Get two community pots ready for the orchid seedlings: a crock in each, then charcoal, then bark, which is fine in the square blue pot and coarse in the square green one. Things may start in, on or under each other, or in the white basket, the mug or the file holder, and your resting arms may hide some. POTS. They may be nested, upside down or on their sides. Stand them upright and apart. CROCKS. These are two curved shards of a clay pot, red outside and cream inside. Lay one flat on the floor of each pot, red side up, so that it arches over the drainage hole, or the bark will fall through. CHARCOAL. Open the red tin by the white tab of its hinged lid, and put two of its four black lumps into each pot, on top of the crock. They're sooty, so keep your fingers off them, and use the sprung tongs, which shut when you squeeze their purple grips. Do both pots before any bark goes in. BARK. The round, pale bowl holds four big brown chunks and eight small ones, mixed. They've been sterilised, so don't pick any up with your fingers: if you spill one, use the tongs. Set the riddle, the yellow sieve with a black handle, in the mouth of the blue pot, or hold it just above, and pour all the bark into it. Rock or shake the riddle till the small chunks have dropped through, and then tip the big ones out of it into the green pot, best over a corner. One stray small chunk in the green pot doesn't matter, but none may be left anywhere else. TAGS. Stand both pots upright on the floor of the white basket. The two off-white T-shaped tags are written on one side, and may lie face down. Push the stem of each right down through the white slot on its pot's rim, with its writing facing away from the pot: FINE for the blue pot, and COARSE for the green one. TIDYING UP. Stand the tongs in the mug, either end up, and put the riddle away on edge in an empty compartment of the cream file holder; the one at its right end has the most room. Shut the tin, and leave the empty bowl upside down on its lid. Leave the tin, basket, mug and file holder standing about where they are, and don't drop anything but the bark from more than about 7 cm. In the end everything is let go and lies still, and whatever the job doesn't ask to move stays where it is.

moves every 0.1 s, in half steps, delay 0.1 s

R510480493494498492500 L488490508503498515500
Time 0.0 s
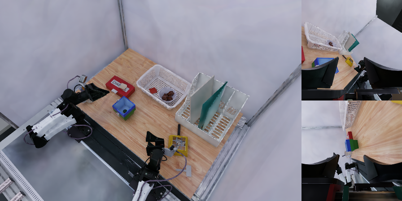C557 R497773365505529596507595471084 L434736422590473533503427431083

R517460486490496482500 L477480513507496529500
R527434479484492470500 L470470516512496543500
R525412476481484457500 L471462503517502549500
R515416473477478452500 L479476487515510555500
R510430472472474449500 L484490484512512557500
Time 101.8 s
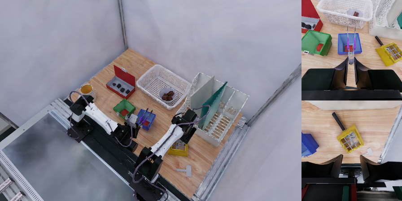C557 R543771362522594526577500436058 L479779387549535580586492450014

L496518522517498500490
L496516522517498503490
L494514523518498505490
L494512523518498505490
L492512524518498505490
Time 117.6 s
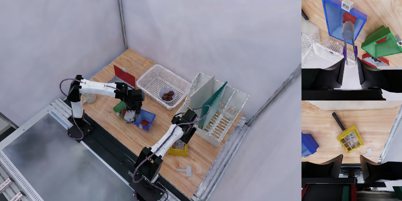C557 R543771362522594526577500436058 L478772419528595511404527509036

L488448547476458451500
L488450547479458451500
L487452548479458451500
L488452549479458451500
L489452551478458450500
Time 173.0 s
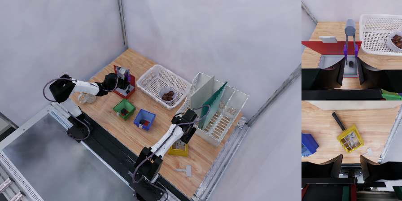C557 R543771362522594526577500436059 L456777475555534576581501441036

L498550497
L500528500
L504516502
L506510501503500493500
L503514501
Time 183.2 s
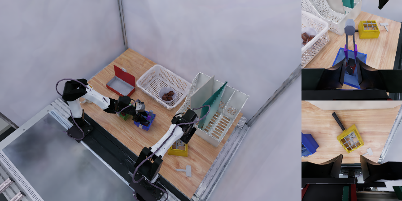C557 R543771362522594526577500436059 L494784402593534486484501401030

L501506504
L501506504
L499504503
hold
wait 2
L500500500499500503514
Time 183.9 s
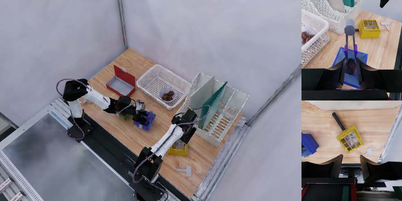C557 R543771362522594526577500436059 L494785402593534486485501401030

L500500500499500503505
hold
L500500500501500502494
hold
hold
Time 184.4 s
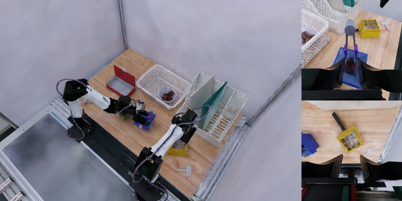C557 R543771362522594526577500436059 L494785402593535486485501401036

hold
L503474501
L506450501
L510414500
L514380500500500493500
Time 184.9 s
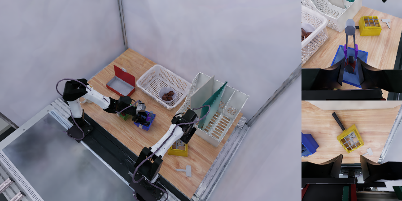C557 R543771362522594526577500436059 L494786402591539486484500401036

L511356502503498493500
L502358503504494499500
L460384520509486513500
L422412541514476524500
L398446550515474529500
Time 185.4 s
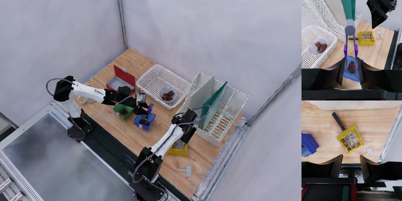C557 R543771362522594526577500436059 L495761404593536488487502401036

L396466554512476528500
L403478554510478525500
L433492543508482519500
L434488542506484515500
L432480542505484511500
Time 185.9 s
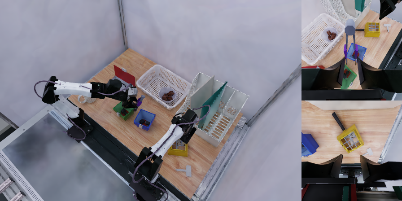C557 R543771362522594526577500436059 L478755411587549500497507400036

L418472551505482511500
L439468539504486507500
L437472535503488505500
L435478537503488508500
L419480545501486509500
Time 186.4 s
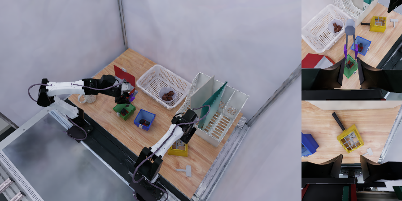C557 R543771362522594526577500436059 L466752419584554508505508400036

L438478530501490504500
L436480524499494503500
L436482524498494504500
L424484530499492506500
L441484523499494503500
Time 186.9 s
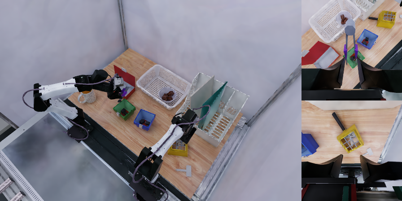C557 R543771362522594526577500436059 L453750427580558517514509401036

L442484518498498501500
L439486520497498502500
L425486529497494502500
L445484518
L446482513496500498500
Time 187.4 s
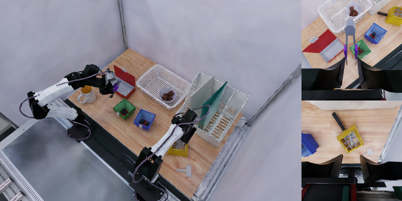C557 R543771362522594526577500436059 L439749436576560524524508403036

L443486512496502498500
L429486524495496496500
L423486526497496495500
L427486518497500495500
L439488513497504495500
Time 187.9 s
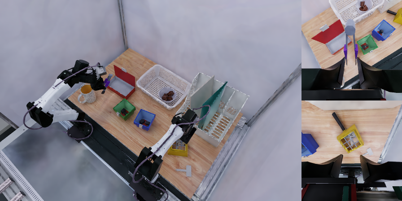C557 R543771362522594526577500436059 L424748444573560531535506406036

L442492510496506493500
L442494510496504491500
L446498513496504491500
L447502514497502488500
L449500513498504487500
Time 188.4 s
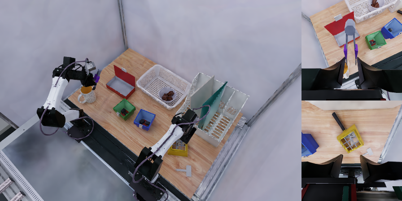C557 R543771362522594526577500436059 L408748452570560538544505411036

L445500518500500483500
L444504521502496482500
L453508520505496479500
L464508515506496481500
L476508511506496481500
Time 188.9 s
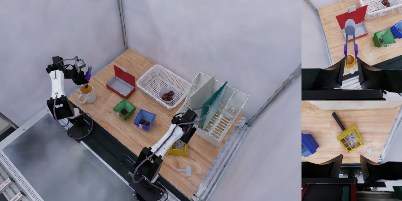C557 R543771362522594526577500436059 L392752459568557546554503416036

L496506501503502483500
L507520496498502482500
L514526493498502482500
L513532491496500483500
L509524496500498486500
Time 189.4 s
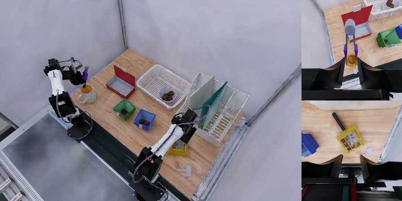C557 R543771362522594526577500436059 L388755461569554549556503418036

L509516499503498486500
L509514499503498486500
L511514498503498486500
L511516498500498486500
L512510497500500486500
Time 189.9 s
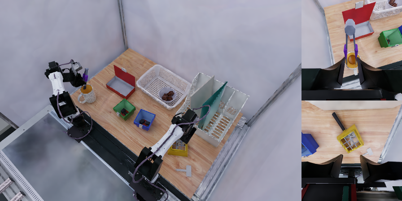C557 R543771362522594526577500436059 L387759461568552551558504419036

L514504495498500487500
L515500494498500487500
L517502493498500487500
L517502493495500486500
L518502490495500486500
